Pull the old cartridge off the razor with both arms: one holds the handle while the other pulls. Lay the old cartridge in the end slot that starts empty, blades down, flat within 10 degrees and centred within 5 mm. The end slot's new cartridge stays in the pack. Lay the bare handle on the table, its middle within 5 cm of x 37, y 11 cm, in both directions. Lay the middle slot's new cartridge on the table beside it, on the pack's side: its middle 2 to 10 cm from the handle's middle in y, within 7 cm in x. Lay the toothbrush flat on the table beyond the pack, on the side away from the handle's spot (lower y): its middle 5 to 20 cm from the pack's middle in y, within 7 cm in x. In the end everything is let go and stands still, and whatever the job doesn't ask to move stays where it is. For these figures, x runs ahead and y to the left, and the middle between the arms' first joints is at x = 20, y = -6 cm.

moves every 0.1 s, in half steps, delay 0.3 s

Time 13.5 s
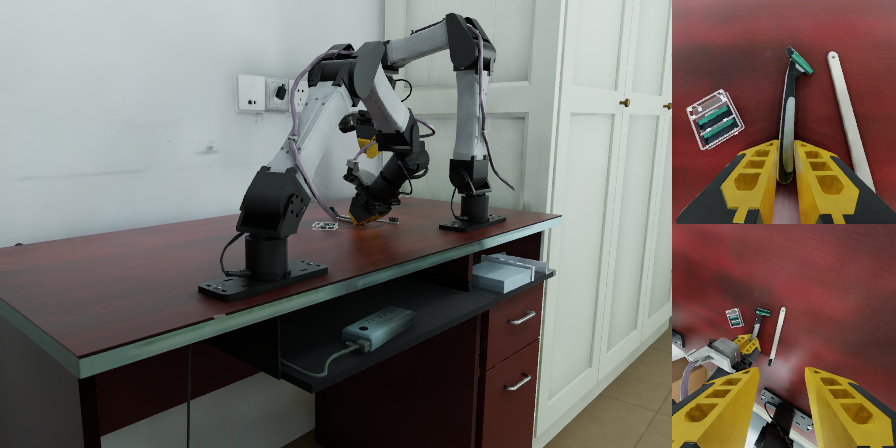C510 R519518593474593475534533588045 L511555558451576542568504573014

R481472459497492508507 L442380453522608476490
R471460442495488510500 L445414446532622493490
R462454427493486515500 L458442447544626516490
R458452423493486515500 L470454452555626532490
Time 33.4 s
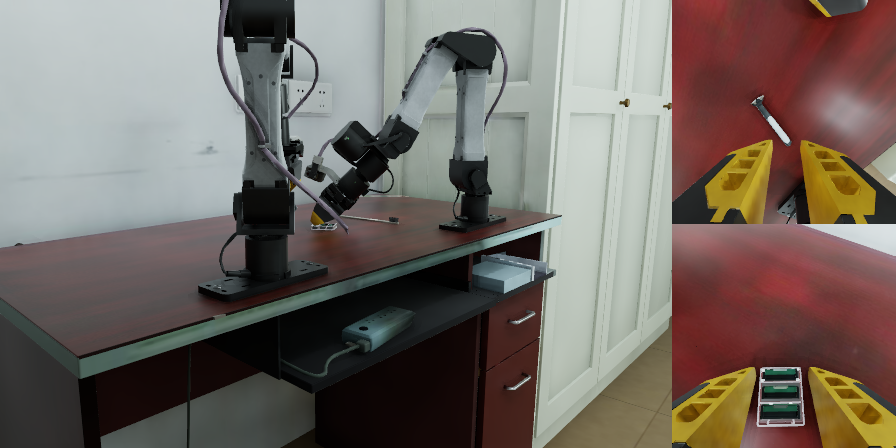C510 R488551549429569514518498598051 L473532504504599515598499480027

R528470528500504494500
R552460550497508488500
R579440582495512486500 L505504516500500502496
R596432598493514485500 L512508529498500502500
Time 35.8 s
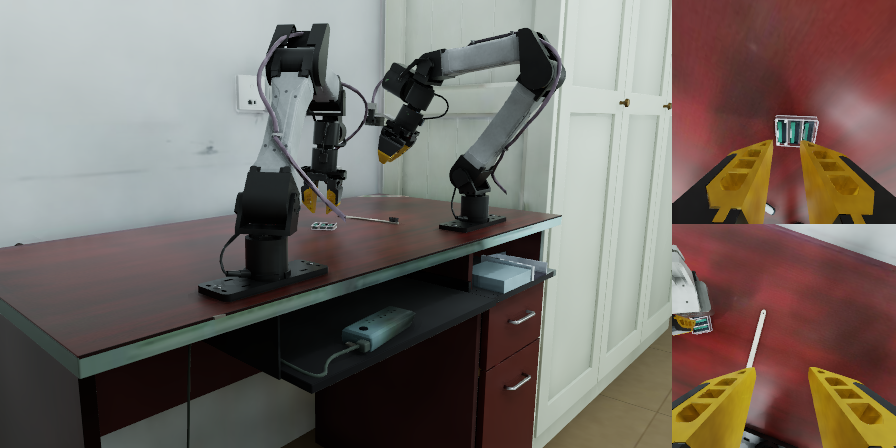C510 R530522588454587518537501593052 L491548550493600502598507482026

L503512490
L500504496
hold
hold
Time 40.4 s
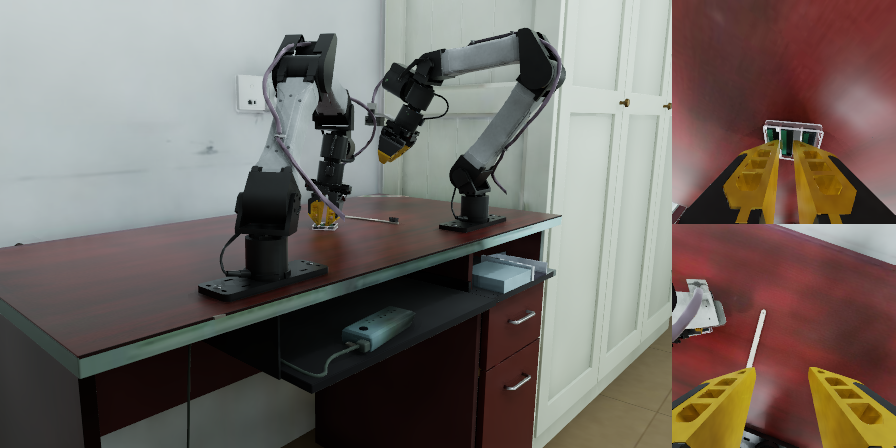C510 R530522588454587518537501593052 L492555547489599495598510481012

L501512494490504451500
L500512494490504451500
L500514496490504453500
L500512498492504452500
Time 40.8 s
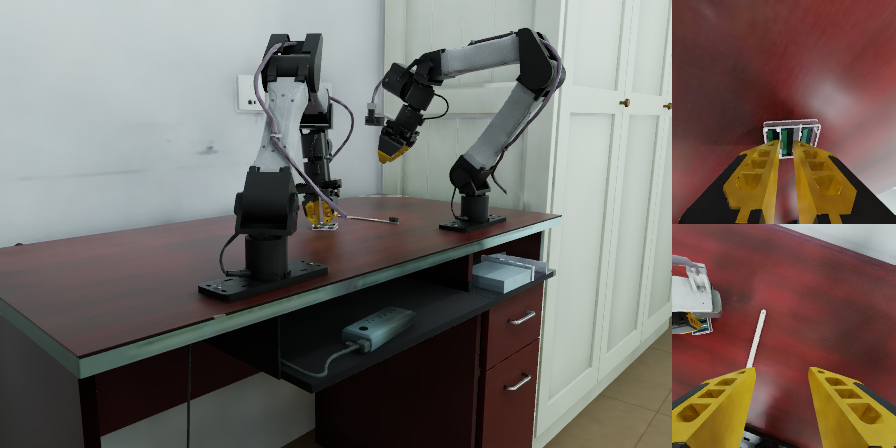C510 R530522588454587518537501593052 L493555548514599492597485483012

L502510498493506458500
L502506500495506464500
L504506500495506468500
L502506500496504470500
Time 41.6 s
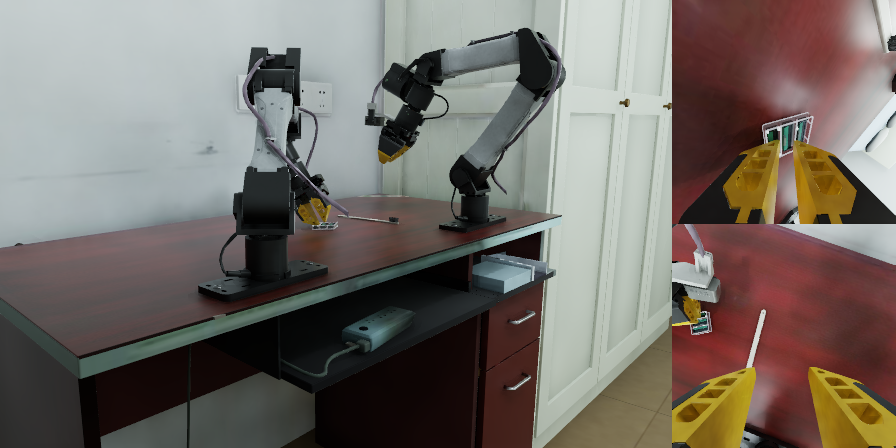C510 R530522588454587518537501593052 L492553548551585484584447486012

L506510498500504480500
L504512498501504488500
L500514498501504494500
L500514498
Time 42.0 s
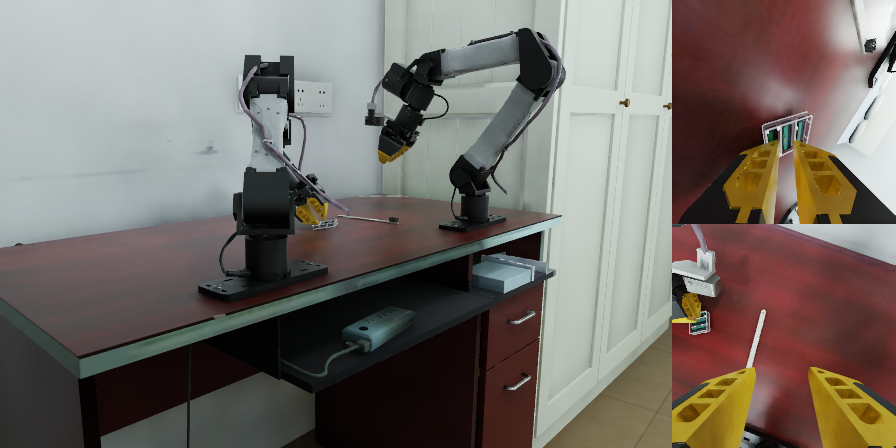C510 R530522588454587518537501593052 L492553548562576483576436488012

L500514498
L500514498
L500514498
L500514498
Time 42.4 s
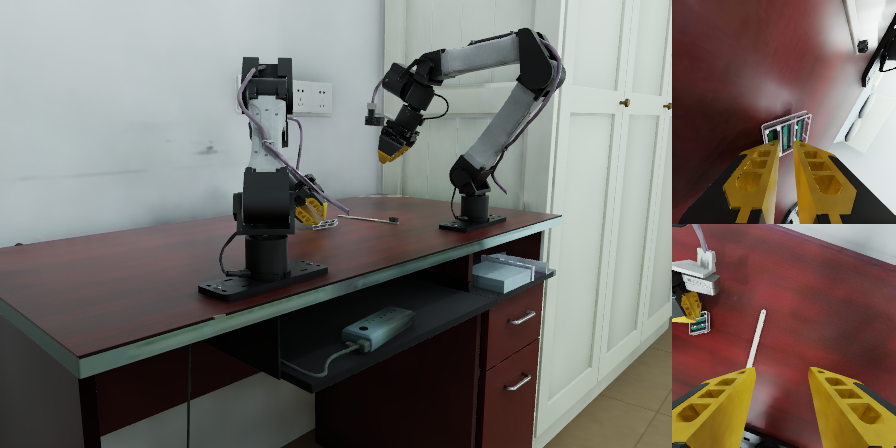C510 R530522588454587518537501593052 L492552548565574483573433488012

L500518498
L498520496
L500524494
L499528492
L499526492
L501526492
L501526490
L503526490
L503526490
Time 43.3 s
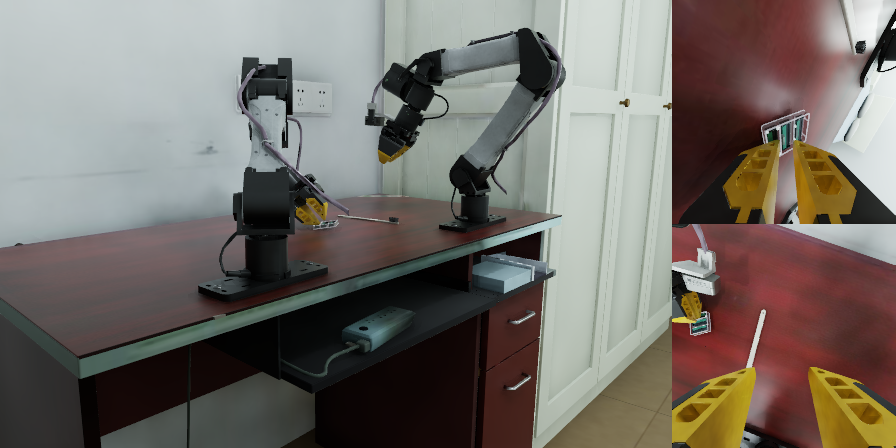C510 R530522588454587518537501593052 L492552548566574484573433488012

L501528490496504502500
L499526490496504504500
L499526490498504504500
L499526490498504504500
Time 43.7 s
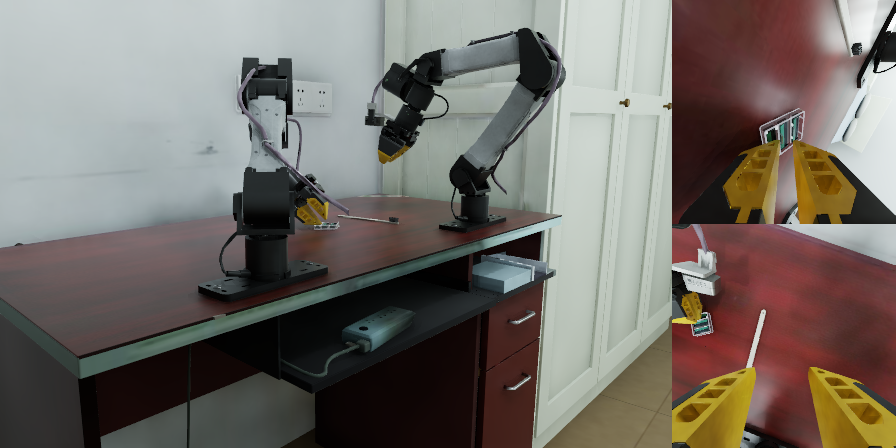C510 R530522588454587518537501593052 L493552548567573484572431488012

L499526490496504504500
L499526488496504504500
L499526490496506504500
L499526490496506504500
L497526490498504504500
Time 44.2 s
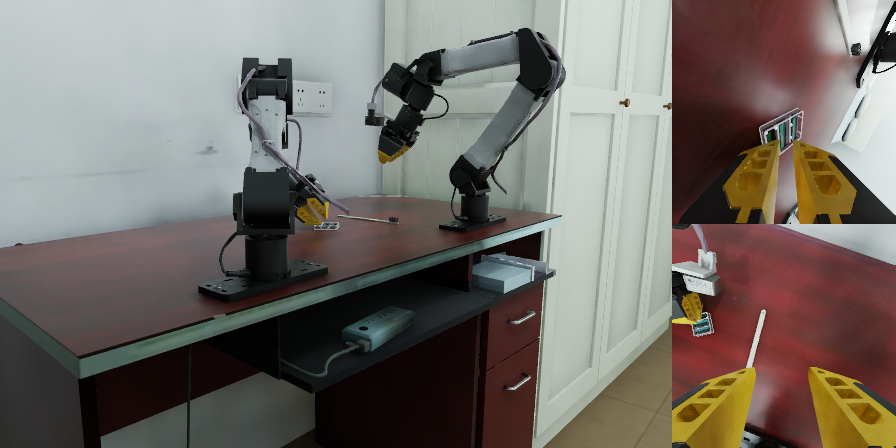C510 R530522588454587518537501593052 L493552548567572484571431488012

L497518492500504504507
L498508494502506506500
L498498496504506506500
L498490498508504505500
L498480500510504505500
L498472502513504507500
L496472502511504507500
L496472502510504505500
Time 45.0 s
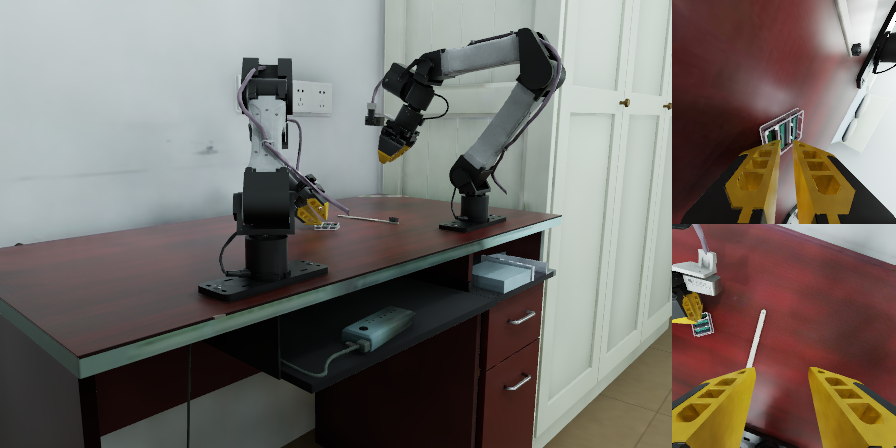C510 R530522588454587518537501593052 L493552548567572485571431488011

L496474502510504505500
L496474502510504505500
L496474502510504505500
L496474504512504505500
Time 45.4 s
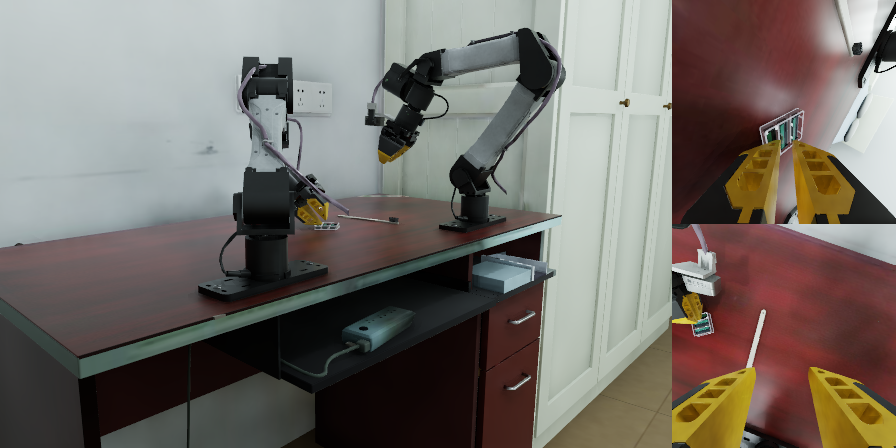C510 R530522588454587518537501593052 L493552548567573485572432487011

L496474502510504503500
L498474504508502501500
L502478506508502497500
L504482506506500496500
L504488504
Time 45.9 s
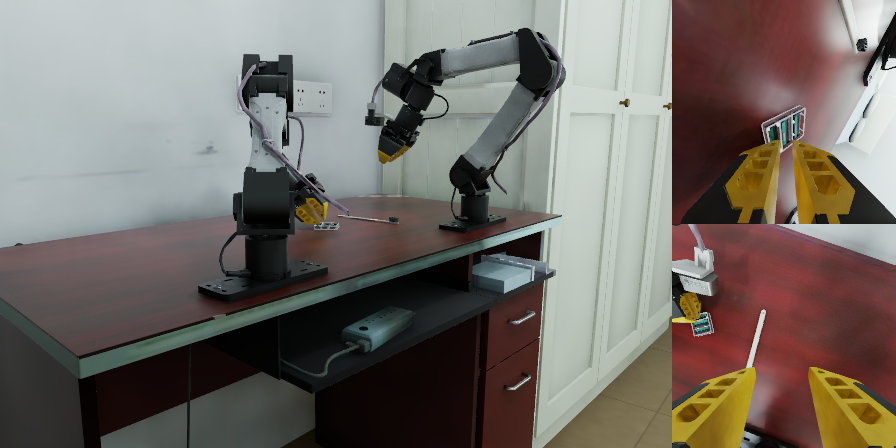C510 R530522588454587518537501593052 L492552548563576485574435485011

L504492504
L504494504
L504496504
L502496502
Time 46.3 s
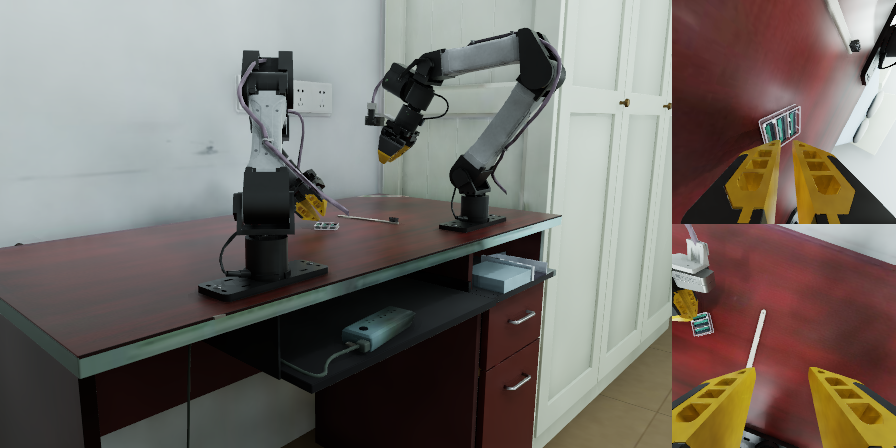C510 R530522588454587518537501593052 L492550548563576486574435482011

hold
hold
hold
hold
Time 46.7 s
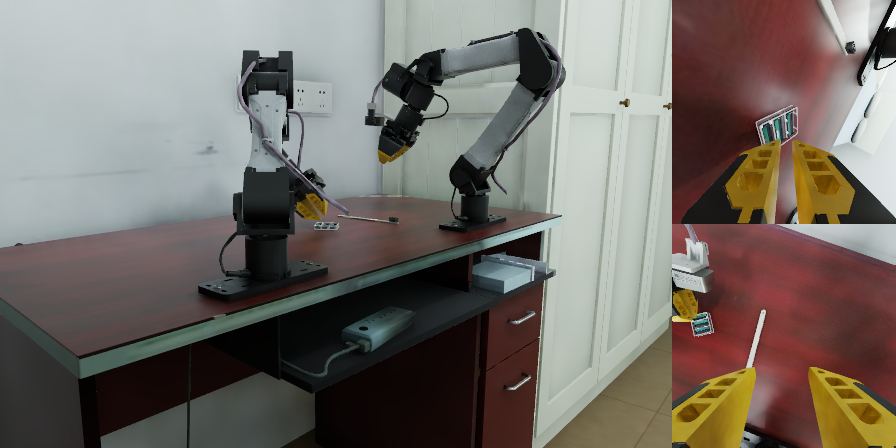C510 R530522588454587518537501593052 L493550548564575487573434482011

L500500500504500526506
L500498502506500550500
L502498496506498570500
L497504490502496578506
L485516487497492560500
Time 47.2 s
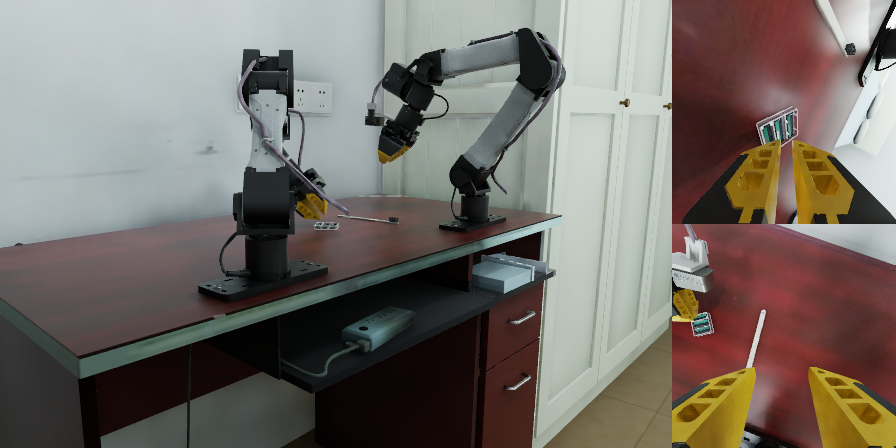C510 R530522588454587518537501593052 L493549549561578489576438480010

L473526488491490541500
L471526490492490525506
L473522494493492517500
L479520494493492511500
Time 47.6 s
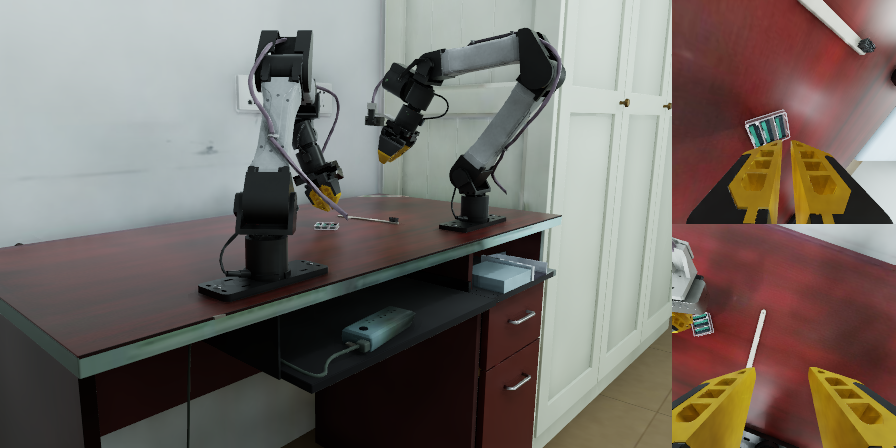C510 R530522588454587518537501593052 L497546549536593492589463474008

L483518493495494508506
L485516493495496506500
L490514497496496504500
L494508500498498502506
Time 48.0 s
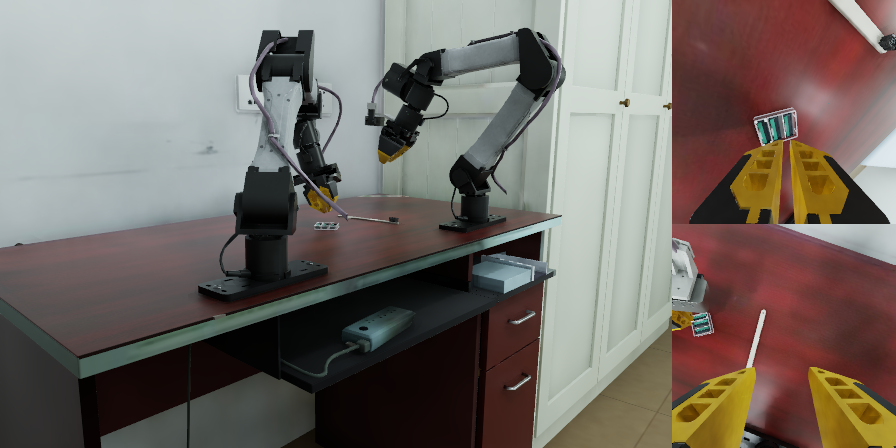C510 R530522588454587518537501593052 L495547549530595492592469476005

L496508498
L498508498
L498506498498500500506
L500504500
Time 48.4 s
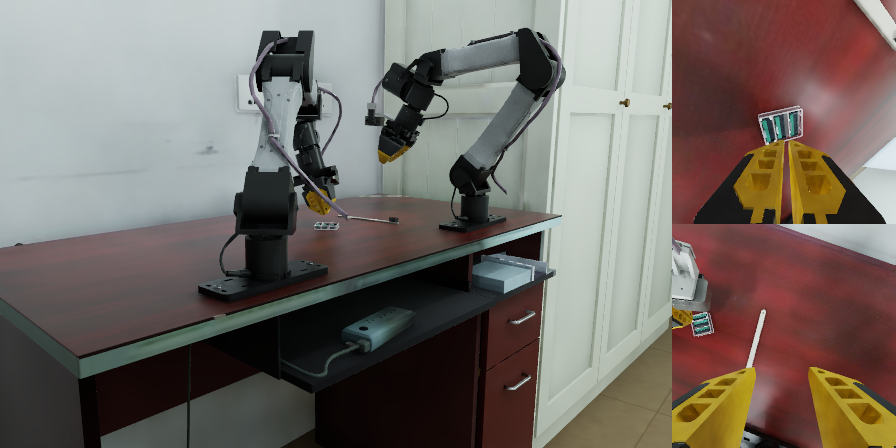C510 R530522588454587518537501593052 L494548548528596492593471478003

L500504500
L500504500498500500506
L500504500
L500504502
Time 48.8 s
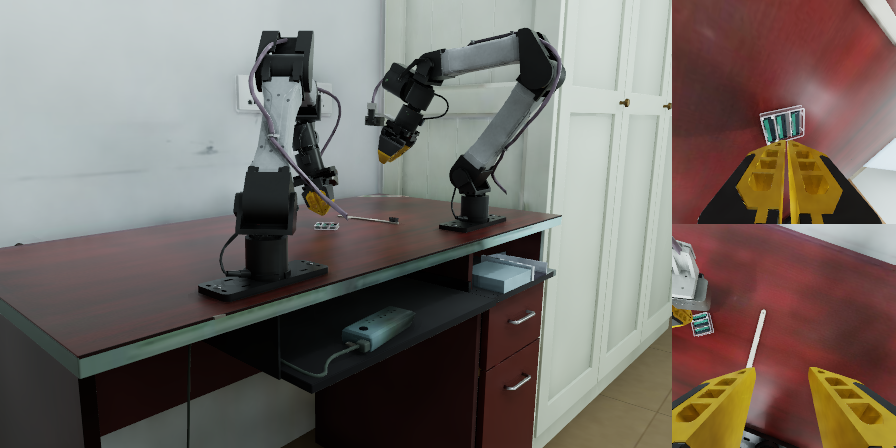C510 R530522588454587518537501593052 L493549548528596491593471478000

L500504502
L500502504
L500498504
L500496506
L500496506
L500496504
hold
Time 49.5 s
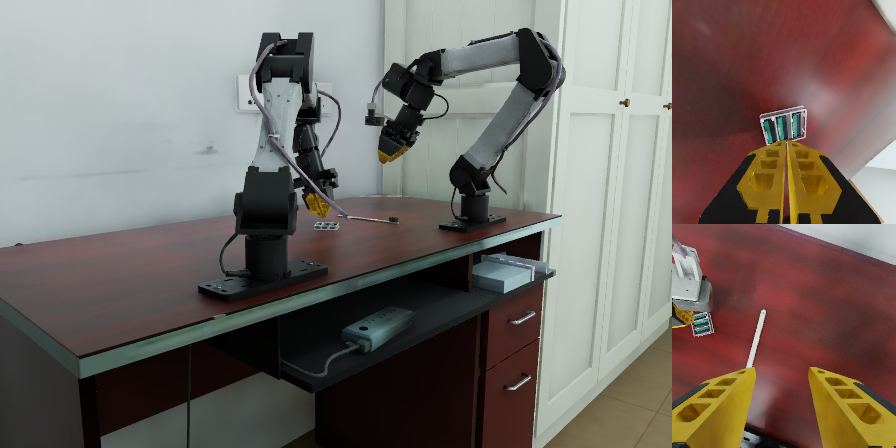C510 R530522588454587518537501593052 L493550548528596490593471479000

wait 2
L502500502503498510527
L502502502506496520527
L504508500507490540516
L506510496511486557500
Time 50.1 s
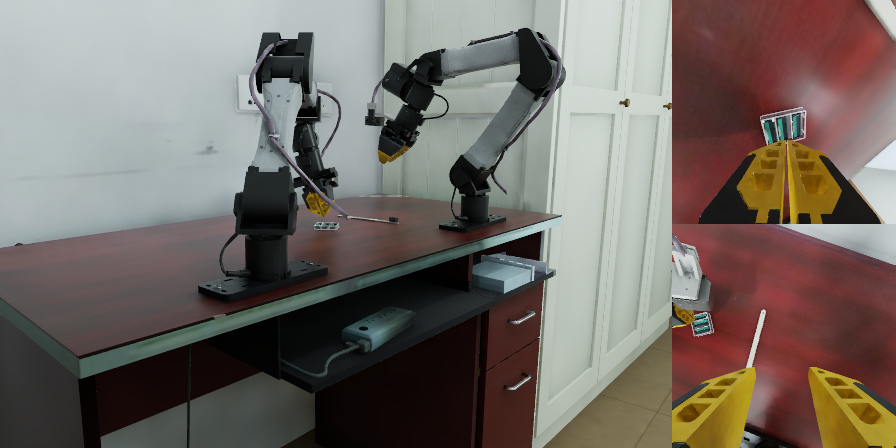C510 R530522588455587518537501593052 L493549548527596491593471479005

L509506487509486557500
L501498488508486550500
L489488493509488533500
L486486495508492519500
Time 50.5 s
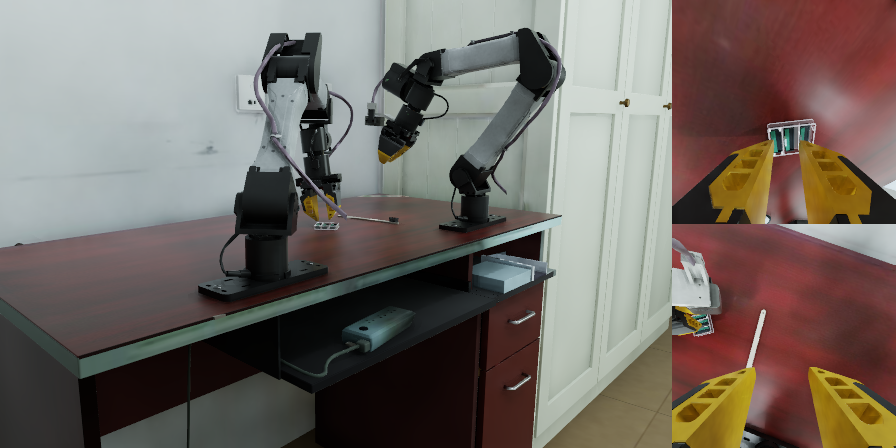C510 R530522588455587518537501593052 L494552550510599495598490482024

L488488495505496512500
L495488492504498506500
L499488490
L501488490
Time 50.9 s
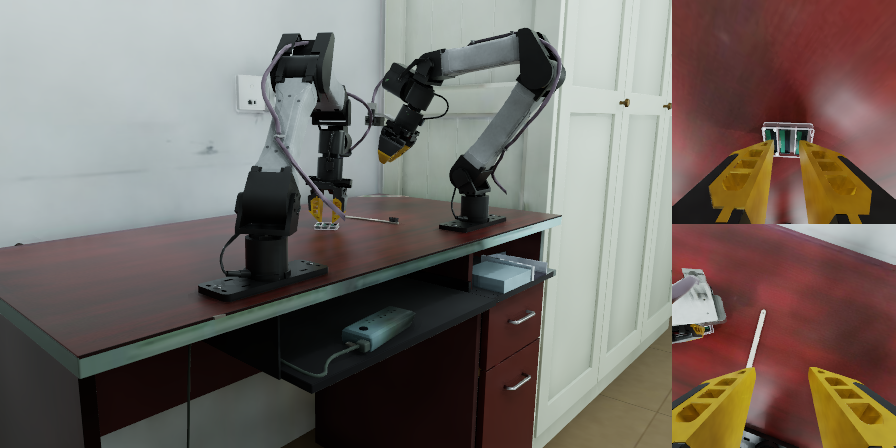C510 R530522588455587518537501593052 L494553550494600497599505486024

L501484492
L502482500
L502488500
hold
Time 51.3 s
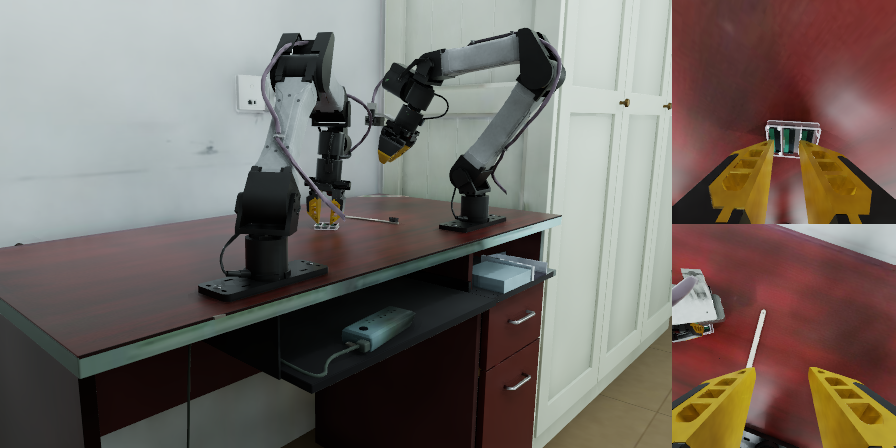C510 R530522588455587518537501593052 L493553549492600497599507487024

L502504498
L502504498
hold
hold
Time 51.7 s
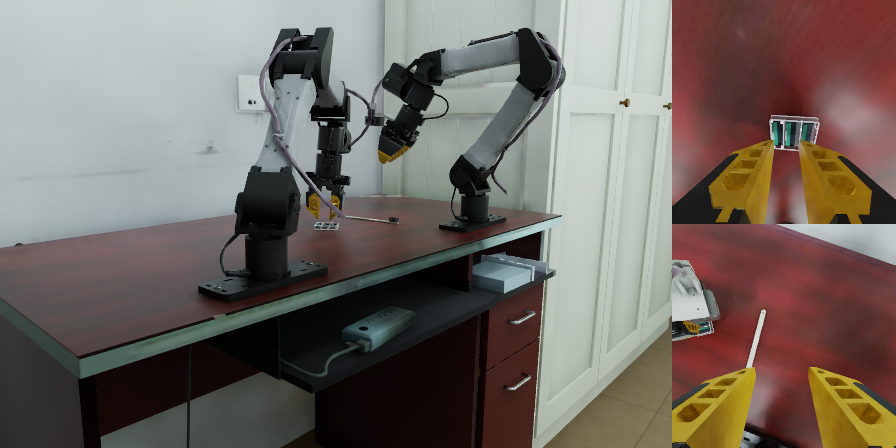C510 R530522588455587518537501593052 L493551549492600499599508488024

L504510498498502500500
L506516496496502502500
L505522494494502502500
L503528494492500503500
L501534492490500503500
L499542492488500503500
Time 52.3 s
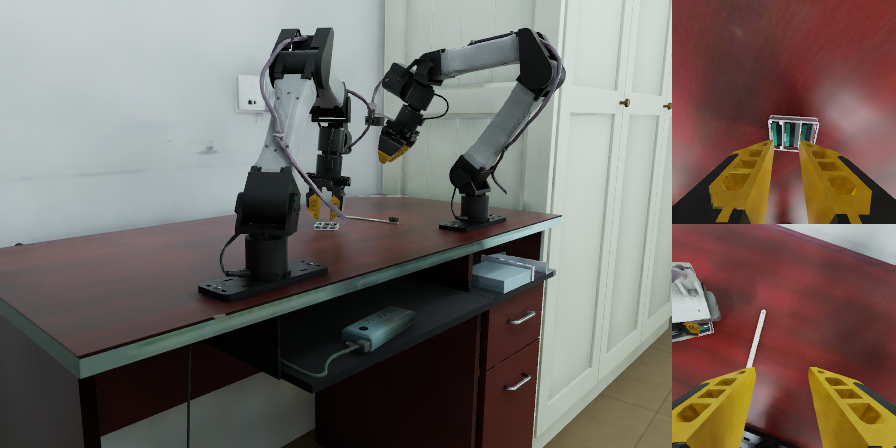C510 R530522588455587518537501593052 L494551549492600499599508487024

L499542492488500503500
L499540492488500503500
L500532494490500501500
L500528494492500501500
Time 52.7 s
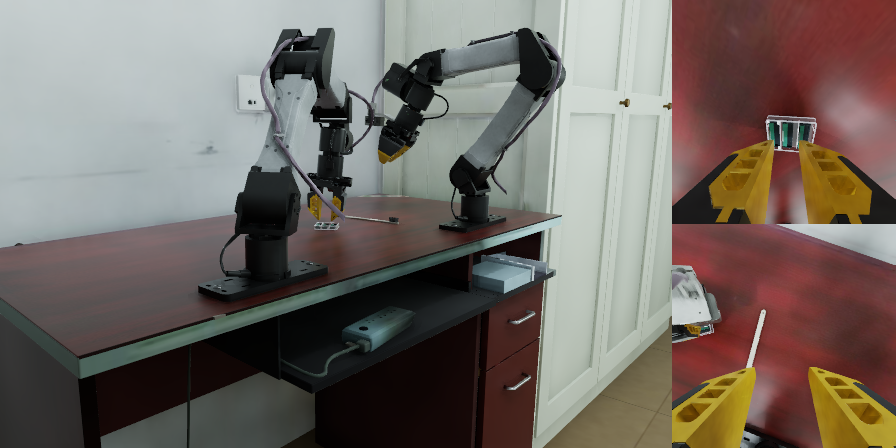C510 R530522588455587518537501593052 L494552548492600499599508487024

L500528496492500501486
L500528494492500501486
L500524496492500501491
L502516498
